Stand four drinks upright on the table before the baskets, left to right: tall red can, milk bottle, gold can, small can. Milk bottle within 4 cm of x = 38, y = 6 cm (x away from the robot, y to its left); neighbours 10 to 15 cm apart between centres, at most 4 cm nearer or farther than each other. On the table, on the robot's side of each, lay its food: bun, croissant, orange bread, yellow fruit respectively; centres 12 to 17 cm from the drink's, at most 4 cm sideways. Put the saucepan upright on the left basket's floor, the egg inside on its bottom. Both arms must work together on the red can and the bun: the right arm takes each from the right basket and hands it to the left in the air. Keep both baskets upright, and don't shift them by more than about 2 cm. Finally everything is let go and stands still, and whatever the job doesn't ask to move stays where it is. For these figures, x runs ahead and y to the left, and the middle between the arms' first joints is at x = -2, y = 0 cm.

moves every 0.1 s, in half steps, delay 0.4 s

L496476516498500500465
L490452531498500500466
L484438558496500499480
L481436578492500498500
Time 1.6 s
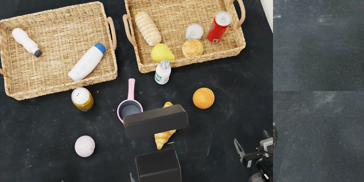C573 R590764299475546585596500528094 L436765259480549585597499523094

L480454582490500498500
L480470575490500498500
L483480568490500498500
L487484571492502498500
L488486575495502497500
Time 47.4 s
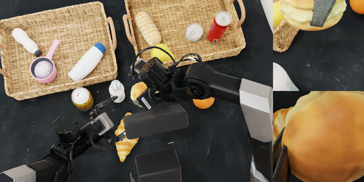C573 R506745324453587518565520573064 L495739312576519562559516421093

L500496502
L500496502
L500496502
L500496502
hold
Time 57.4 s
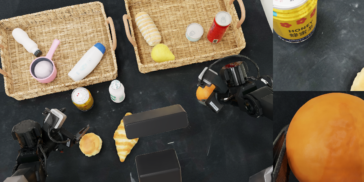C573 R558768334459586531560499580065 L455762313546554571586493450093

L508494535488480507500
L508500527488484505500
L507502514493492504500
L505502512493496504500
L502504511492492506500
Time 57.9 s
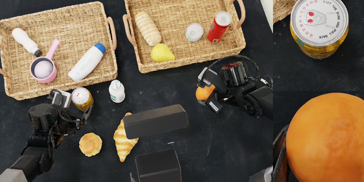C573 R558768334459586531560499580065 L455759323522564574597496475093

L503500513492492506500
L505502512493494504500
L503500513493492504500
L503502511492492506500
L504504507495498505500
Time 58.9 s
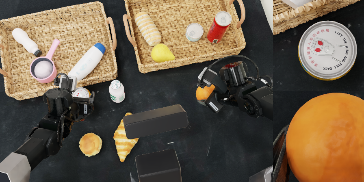C573 R558768334459586531560499580065 L456758330507570571600499490093

hold
hold
hold
hold
R488500489 L503526503
R474500479 L504552507
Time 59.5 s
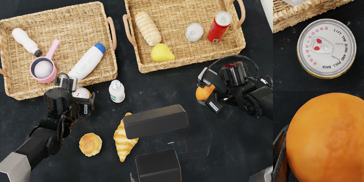C573 R558768334459586531560499580065 L456758330508571570599500490093

R462500470500500500490 L503576503
R457500467 L502582499
R450502461 L501568496
R446504458500498502490 L501556496
R444508458 L500532498498502500460
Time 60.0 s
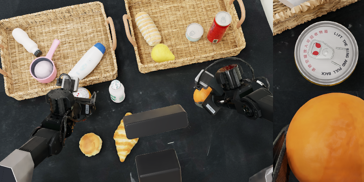C573 R554769331461587531561499579065 L457765331507570571599500490093

R443510455498498500490 L500514498498502500460
R443512455 L498502500500500500460
R443514455498498500490 L498500500500500500460
R444518458 L498500500500500500460
R444520458500500500490 L498500500500500500460
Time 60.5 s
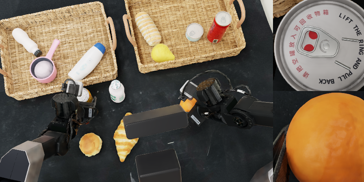C573 R542769322461586533563499578065 L457775331508571570599500489064

R448526460 L498484500
R457528465 L498470500
R470526472 L500466500
R482526481 L501458506
R490524489 L502452511507498498490
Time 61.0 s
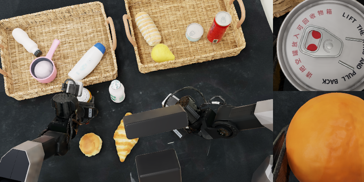C573 R530772313461586533564500576065 L457775331508571570599500489064

R495524495 L500452510507498498490
R497518497 L500456510509498498490
R497516497 L500462510509498498490
R497514497 L500464508507498498490
R499516498 L500464508505498497490
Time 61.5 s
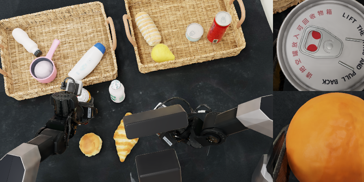C573 R524778308461586533564500577065 L457771329508574567599501488064

R499514498 L500462508507498498490
R498512500 L500468508509498498490
R500506500 L500474508507498498490
R502504500 L501480506507498498490
R502504500 L500480508506498499490
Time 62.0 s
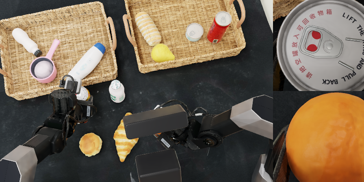C573 R523781307461586532564500577065 L457766330507574567599501488064

R502504500 L500482508506498499490
R502504500 L500482508507500498490
R504502501 L501484506
L499490504
L500496502
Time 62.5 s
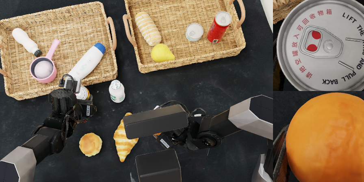C573 R523781307461586533564500577065 L457765330507573568599501489064

hold
hold
hold
R500500500500502500530 L508488492
R500498502500502500530 L519476482498498500490
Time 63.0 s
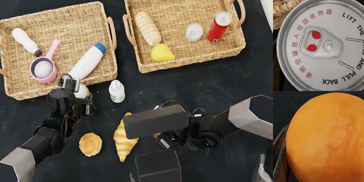C573 R523781307461586533564500577065 L457763331507571570599500489064

R498496500500500500524 L534476469
R498492501500500500506 L542482463
R498462501 L548494456500500500490
R498434501 L548500456
R491430504501502506500 L537502468
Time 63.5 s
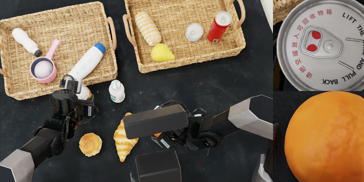C573 R523782307461586532564500577093 L460760328507572570600500490064

R493426511502506509500 L535504476500500500490
R501422515502508507500 L538502480
R502416517504506507500 L547504476498500501490
R499440512502504509500 L530510485
R505446520502504507500 L533510490
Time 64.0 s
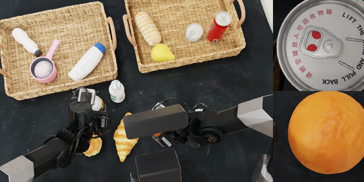C573 R525772308464587532565499576093 L470759320506571570600500492064

R515442532503506505500 L539506493
R516432543502510507500 L552506490498500500490
R511452531502508507500 L535510492
R516462537503506505500 L535510498
R527466550503506503500 L541508502
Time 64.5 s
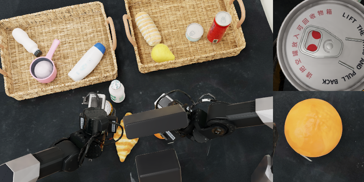C573 R527758312463586535568498574093 L479758317505571571600500492064

R532458563503510505500 L551508502
R521468542503508505500 L535512498
R523476543503508505500 L534512502497500503490
R528482552503506505500 L539508508
R537478569505510503500 L551508510499500504490
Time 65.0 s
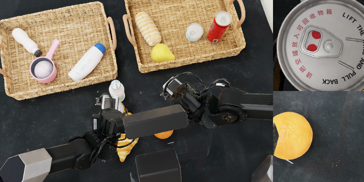C573 R532749323464585539572499570093 L488758317506571571600499493064

R525480547503510503500 L534510504
R525486547503508505500 L533512508
R530492555503506503500 L535508515
R541490570505512503500 L547506520500498502490
R524490547503508503500 L533510510
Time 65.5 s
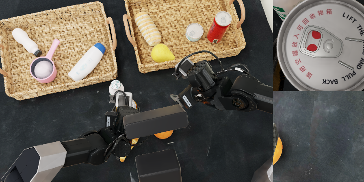C573 R539745335465583543576499565093 L497758319505571571600499494064

R524494547504508501500 L529512515
R527494558503506503500 L531510524
R538498571504510501500 L536508531
R524500547502508500500 L524512518
R522502546502506500500 L521512522
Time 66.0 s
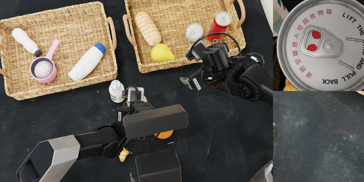C573 R546743346464581546578499562093 L504759323504571571600499495064

R527500556501506502500 L521510530497500503490
R538498571504510501500 L525508539
R524502547502506500500 L519512525
R524504547502506500500 L517520523497500503490
R527502556502506500500 L520526528
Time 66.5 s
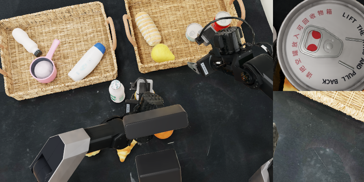C573 R552743358465580549581500558093 L509758329503570571600499496064

R537500569502508500500 L522528536499498504490
R524504547 L515524522
R523506549502506500500 L513534514
R525504556501506502500 L512540511
R532504561502508500500 L511544515
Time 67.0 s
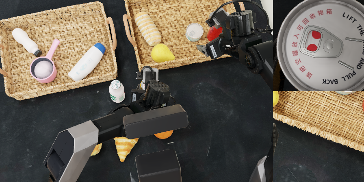C573 R560742373467578553585499553093 L513760339502570571600499498064

R524508547 L508538510
R517508539500504500500 L507534504
R514504534 L504530501
R513504530501502502500 L502530499
R510504525 L503528497
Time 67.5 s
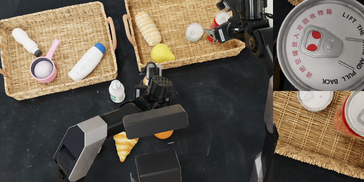C573 R567742384470577556587499549093 L515768342501571571600500499064

R509504521500502500500 L503524497
R506502518 L503522497
R506502516502502500500 L501520496
R506502516 L501518496
R506500516 L501518496
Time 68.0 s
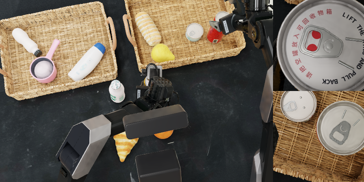C573 R570742390470577557588500547093 L516772343501570571600500499064

R503500511 L503516497
R501504506 L503512497
R498502501 L503508497
L501508496
L501508496
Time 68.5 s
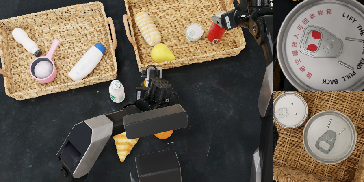C573 R572742394471576558589499546093 L516775343501571571600500499064

L501508496
L501506496
L501506496
L501506496
L501506496
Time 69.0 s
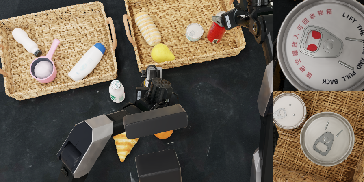C573 R572742394471576558589499546093 L516775343501570571600500499064

L501506496
L500504498
hold
R496524499500502500496 L500502498498498500530
R495548497 L500500498498498500530
R492562490 L503498497498500500525
R494560490 L500494498500500500506
R496544493 L497466487
R497534495 L496440476
R497518497 L496444483
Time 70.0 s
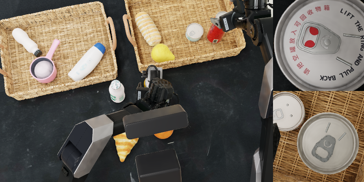C573 R571751394471577557589499546090 L516775343501571570600500498093

R497506497500498502460 L490450489508512494500
R496496499501498502460 L485458486510526494500
R500496500502500500460 L480456481508532492500
R500496500500502500460 L478450482511530490500
R500496500500502500460 L475450484511530490500
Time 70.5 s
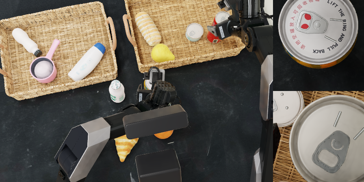C573 R571759393471577557589499546076 L517767339504570571600501493093

R500498500500500500460 L476454480511532490500
R500478500500500500460 L474454481510530492500
R500460500 L474454479510530492500
R499432504 L476456480511530490500
R498410510508500502490 L474458479511530490500
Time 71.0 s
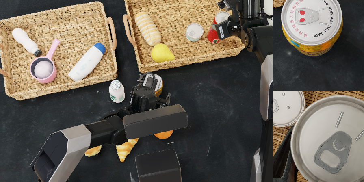C573 R571759393470577557588500547055 L516759333532564570592497461093

R497428512510500502490 L480470489507516496500
R497460512510500502490 L480470489505516495500
R501488506 L482468479508528494500
R501492504 L475464477510532494500
R501486504 L474460479510532492500
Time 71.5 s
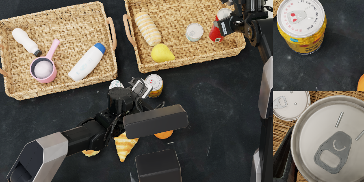C573 R571748392471578555589500546055 L512751328553556564579496439093

R501482506506500501490 L476464480508528494500
R501484504 L477468484505522495500
R501488502 L482470487505518495500
R502494500 L486480497505510497500
L489486495503508497500
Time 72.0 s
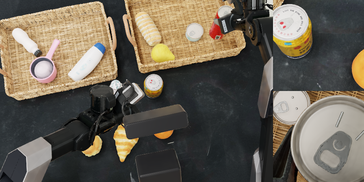C573 R571748393470578555589501546055 L509745322572549548557498418093

L489486493503510497500
L487484493502510499500
L489482493502510499500
L489482493503510497500
L491486496503508497500
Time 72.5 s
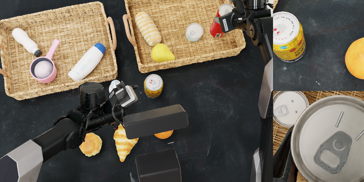C573 R571747393470577556589500546055 L507741319580546540545499411093

L492490500
L494494501
L494496501
L496496501
L496496501
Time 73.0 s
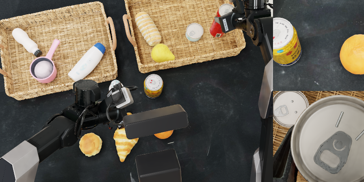C573 R571746393470577556589500546055 L506738317583543534538501407093

L496498499
hold
hold
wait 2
R489476487500496500490
R478454474500492500490
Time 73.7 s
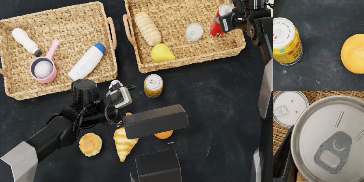C573 R571746393470577556589500546055 L506738317583543535538501407093

R462452460503488503490
R449462448503486503490
R453474441501488502490
R451478439501490502490
R451480439501490502490
R450480436501488504490
R449484438501488504490
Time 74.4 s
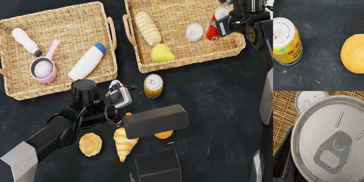C573 R564740384466577554585501552055 L505738317583543535538501407093

R450486436501488504490
R450488436499488504490
R450490436499490504490
R449490438501488504490
R451492439501488504490
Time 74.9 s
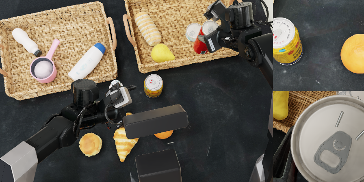C573 R554737371461576552581502559055 L505738317583543535538501408093

R452492437499488504490
R448494436499488504490
R449494438499488504490
R449496438499488504490
R448496436499488504490
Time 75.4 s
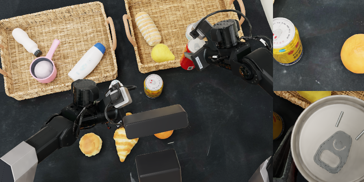C573 R542736356455575548576503565055 L505738317583543535538501408093

R447496438500486502490
R448496436500486502490
R449498438499488504490
R451502441499488504490
R465502458498490501490
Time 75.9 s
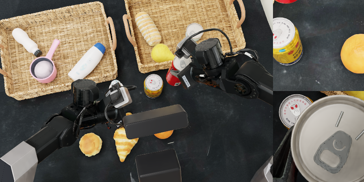C573 R530734342449574544570505572055 L505738317583543535538501408093

R469504466498492500490
R473504469500494498490
R471502466500492500490
R474504471498494500490
R479504476
